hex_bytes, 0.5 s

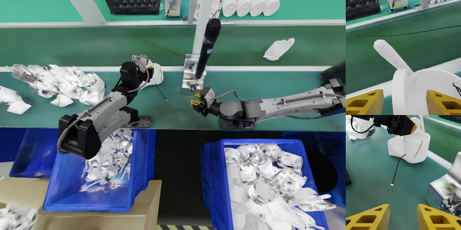R 91 517 230, -77 31 56, 59 -1 81, 26. L -164 544 449, 25 36 90, 94 12 -31, 41. Camera 692, -3 96 28, 100 3 0

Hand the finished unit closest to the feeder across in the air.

800800800800800800B719B568A61F8A26F983B8E0
